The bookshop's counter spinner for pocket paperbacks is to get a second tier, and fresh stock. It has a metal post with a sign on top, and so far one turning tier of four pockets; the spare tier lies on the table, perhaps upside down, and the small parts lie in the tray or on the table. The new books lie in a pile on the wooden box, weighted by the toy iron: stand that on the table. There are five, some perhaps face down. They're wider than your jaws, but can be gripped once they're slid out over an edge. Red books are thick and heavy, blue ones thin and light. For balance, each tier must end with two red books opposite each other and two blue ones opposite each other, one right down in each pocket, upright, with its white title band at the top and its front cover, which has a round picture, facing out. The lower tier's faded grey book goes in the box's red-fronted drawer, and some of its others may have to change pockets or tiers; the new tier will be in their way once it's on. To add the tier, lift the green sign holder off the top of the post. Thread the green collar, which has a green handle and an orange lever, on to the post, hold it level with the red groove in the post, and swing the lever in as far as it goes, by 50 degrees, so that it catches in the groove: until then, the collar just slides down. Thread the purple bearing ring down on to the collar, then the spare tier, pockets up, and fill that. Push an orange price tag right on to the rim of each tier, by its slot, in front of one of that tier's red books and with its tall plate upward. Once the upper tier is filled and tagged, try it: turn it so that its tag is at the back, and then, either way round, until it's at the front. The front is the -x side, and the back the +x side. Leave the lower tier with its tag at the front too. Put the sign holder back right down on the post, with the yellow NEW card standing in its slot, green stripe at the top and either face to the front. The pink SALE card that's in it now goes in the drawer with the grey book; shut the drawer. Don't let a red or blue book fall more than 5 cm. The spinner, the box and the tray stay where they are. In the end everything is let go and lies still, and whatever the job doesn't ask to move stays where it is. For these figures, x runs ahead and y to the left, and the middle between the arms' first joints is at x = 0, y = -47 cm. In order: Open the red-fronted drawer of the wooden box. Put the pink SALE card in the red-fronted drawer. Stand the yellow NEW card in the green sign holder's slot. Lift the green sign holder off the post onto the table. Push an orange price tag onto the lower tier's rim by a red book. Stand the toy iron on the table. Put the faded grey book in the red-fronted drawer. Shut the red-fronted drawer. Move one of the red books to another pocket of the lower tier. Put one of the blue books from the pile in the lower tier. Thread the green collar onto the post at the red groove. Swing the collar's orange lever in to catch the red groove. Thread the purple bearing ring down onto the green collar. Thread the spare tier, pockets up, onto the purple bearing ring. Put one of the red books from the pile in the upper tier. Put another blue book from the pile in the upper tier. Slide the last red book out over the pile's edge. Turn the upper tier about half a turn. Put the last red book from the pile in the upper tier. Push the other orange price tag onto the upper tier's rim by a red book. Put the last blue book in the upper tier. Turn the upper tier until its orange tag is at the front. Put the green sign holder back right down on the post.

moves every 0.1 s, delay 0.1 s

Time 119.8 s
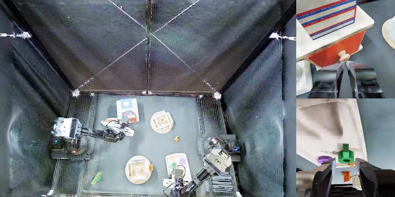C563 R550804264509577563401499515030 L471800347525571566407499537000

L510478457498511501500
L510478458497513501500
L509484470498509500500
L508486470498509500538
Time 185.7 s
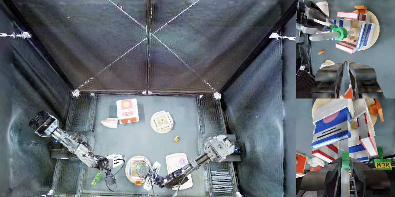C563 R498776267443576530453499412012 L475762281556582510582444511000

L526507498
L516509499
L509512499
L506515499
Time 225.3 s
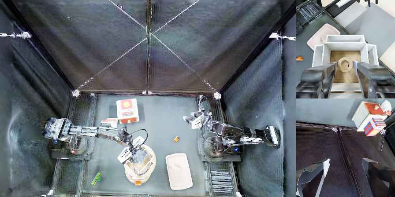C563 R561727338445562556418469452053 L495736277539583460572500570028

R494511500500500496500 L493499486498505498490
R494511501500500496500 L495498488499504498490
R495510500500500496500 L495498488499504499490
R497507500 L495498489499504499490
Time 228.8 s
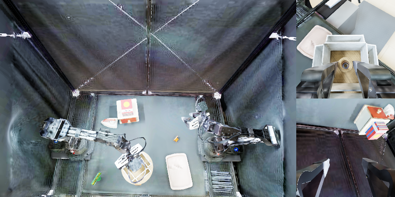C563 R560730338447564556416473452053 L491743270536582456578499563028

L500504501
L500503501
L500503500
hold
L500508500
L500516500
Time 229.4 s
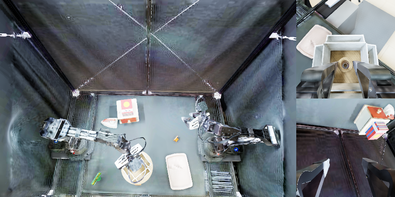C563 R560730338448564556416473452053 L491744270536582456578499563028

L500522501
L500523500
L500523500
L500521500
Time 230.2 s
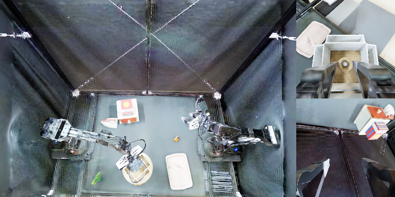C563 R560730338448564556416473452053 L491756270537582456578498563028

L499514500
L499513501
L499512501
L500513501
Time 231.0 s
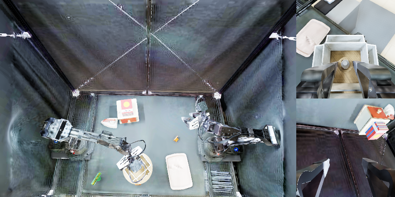C563 R560730338448564556416473452053 L491760270537582456578499563028

L499505501501501502515
L499505501501500502512
L501503500
hold
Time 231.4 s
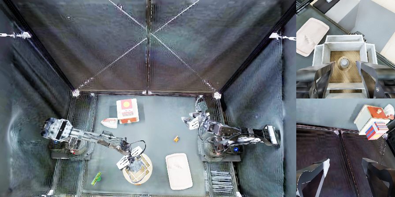C563 R560730338448564556416473452053 L491761270536583456578499562041

hold
hold
hold
hold
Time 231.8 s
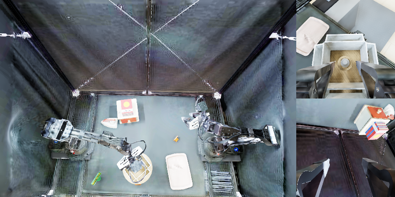C563 R560730338448564556416473452053 L491762270535583457578499562041

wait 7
R493504501496500503500 L495490506
R486509502492501505500 L491480511
R478515505487503508500 L490468514
R473519505485503510500 L490461517
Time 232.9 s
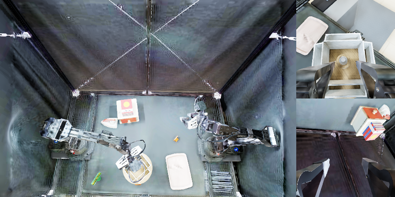C563 R556732338445565552418466455053 L489759272534583457579500562041

R473519504485503511500 L492458518501501499500
R475518503486503511500 L494457519502502500500
R479514502489502510500 L496463518503502500500
R479514502490502510482 L496473527504503500500
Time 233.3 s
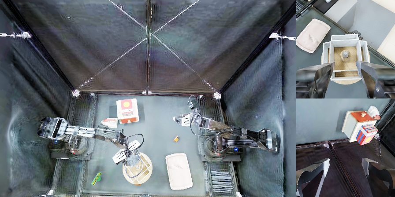C563 R547738339438566543422449464053 L486746277533584457580500560041

R479515502491502510482 L494481536504504501500
R477516502490502511490 L493485542505504501500
R486510502494501507500 L495489529503502501500
R483511503495501508500 L494493528503502501460
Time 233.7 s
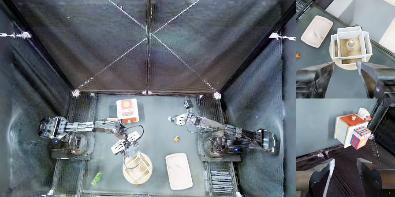C563 R539744340431563536427437472036 L485739288529587460582498557041

R478516503494501510500 L493496533504504501460
R473519504493501513500 L493497542504504502473
R482512504495502509500 L495498532503502502493
R480512504497501509500 L495500530503502502500
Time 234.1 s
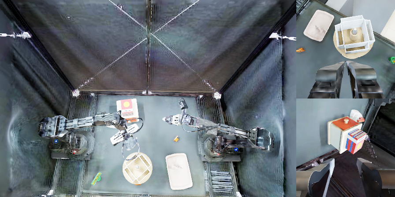C563 R531750340425558532435428478036 L483737299526589463585497553000

R475515504497500511500 L494502532504504502500
R469518504497500513500 L493503541504504502500
R480511503498501509500 L495502531503502502500
R479511504498501509500 L495504531503502502500
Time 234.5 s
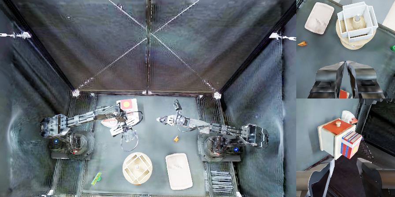C563 R522756341419550530443420481036 L481737310523591466587496549000

R474513504498500511500 L494504533504504502500
R469516505498500513500 L492505541504504503500
R479509503498500510500 L494504531503502502500
R479508504498501510500 L494505530503502502500
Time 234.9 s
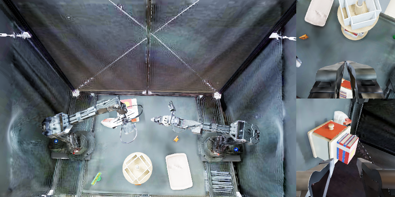C563 R512762343414542529453413485036 L479738322520593469590495544000

R474509504497501512500 L494506533503504502500
R468509505497502515500 L492507540504504503500
R476500503498501511500 L493505530503502502500
R477496504498502512500 L493506529503502502500
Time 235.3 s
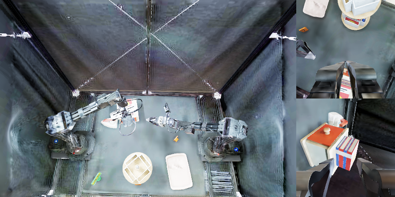C563 R504770344410534528462408490036 L477740333517595473592495540000

R474497506498504513500 L493507533503504502500
R469499507497505515500 L491509541504504503500
R478494504499503511500 L493506530503502503500
R480492505500504512500 L493507528503502502500
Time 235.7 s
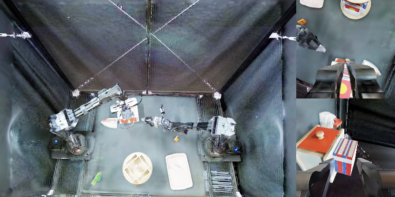C563 R496773346408524531473404495036 L475742344514596476593495535000

R477492508499506513500 L493509532504504502500
R473493508499507515500 L491510540504504503500
R481490505500504511500 L492507530503502502500
R483488506501505511500 L492509528503502502500
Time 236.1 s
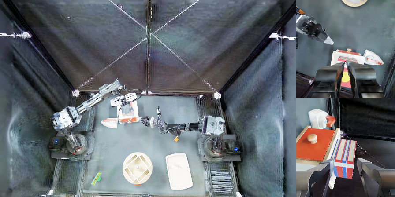C563 R488776349408515536484401499036 L473745355511598481595496531000

R481487509501506513500 L492510531503504502500
R478487509501507514500 L491512539504504503500
R485485505501505511500 L492508529503502502500
R493485502501503507500 L492510528503502502500
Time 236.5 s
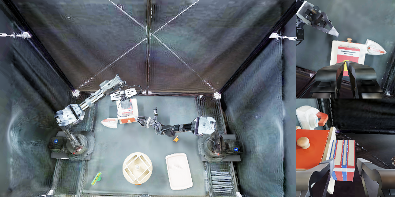C563 R483777351409506542494400500036 L472748364508598484596496526000

R497484501502501504500 L493513531504504502500
R498484500502500503500 L491516538504504503500
R498484501502501503500 L492510528503502502500
R498484501502501503500 L492512526503502502500
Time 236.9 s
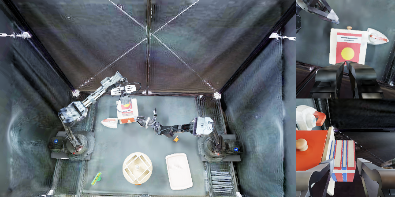C563 R481777352410503544497400501036 L470753376505599488598498522000

R499485500501500503500 L493517528504504502500
R499487499 L492522533505505502500
R499489500 L492515524503503501500
R500494500 L493518517502502502500
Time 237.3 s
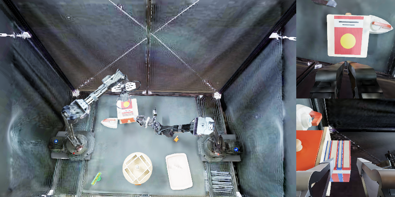C563 R481775352410501544499400500036 L468759386503600493599499517000

R500497500 L495522511502502502500
L495525509502502502500
L493523506501502502500
L493520503
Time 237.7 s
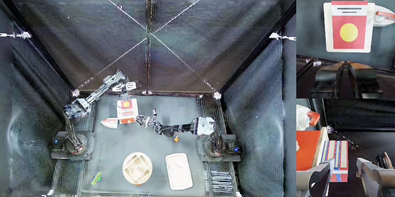C563 R481774352410500544499400500036 L468765390502600497599498514000

L493517500
L494515499
L494513498
L494512498
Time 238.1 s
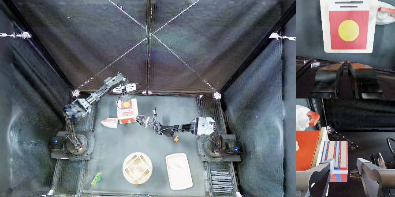C563 R481773352410500544500400500036 L468769391502600498599498514000

L494512498
L494513498
L494510498
L494507498
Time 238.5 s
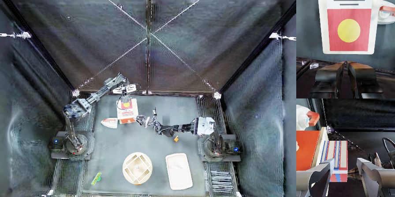C563 R481773352410500544500400500036 L468772391502600498599498514000

L494504498
L494504498
L495502499
L497501499
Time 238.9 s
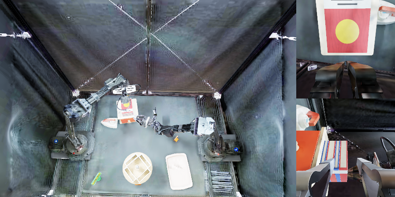C563 R481773352410500544500400500036 L467774390501600497599500514000

hold
hold
hold
L500498500
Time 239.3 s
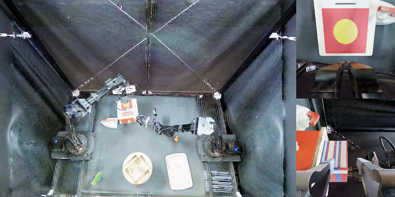C563 R481773352410500544500400500036 L467774390500600496599500514000

L500498500
L500498500
L500498500
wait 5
L500502496
L501503492
L503503488
L504502485
L505502482
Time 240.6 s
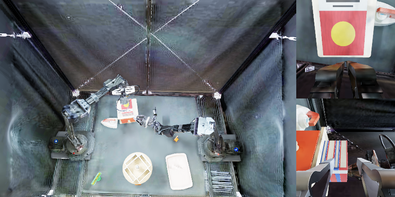C563 R481773352410500544500400500036 L466774389500600496599500514000

L506501481
L506501481
L506501481
L506502482
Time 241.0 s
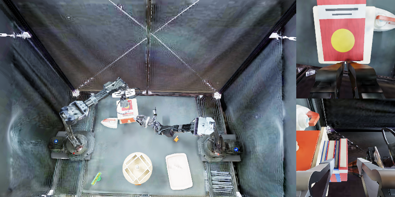C563 R481773352410500544500400500036 L466774383501600497599500514000

L506501483
L505500490
L504498495
L502492505
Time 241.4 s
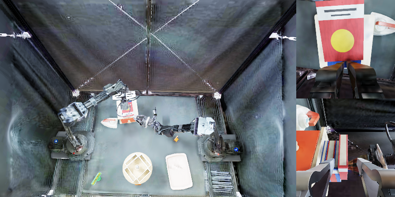C563 R481773352410500544500400500036 L467774380501600497599500514000

L501486513
L500472521
L498463527
L499475519
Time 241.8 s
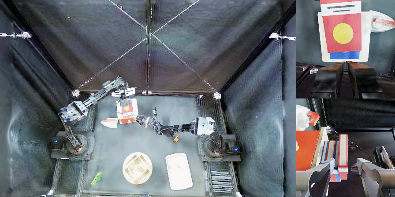C563 R481773352410500544500400500036 L467766384501600497599500513000

L501491509
L504501503
L505503502
L505503501
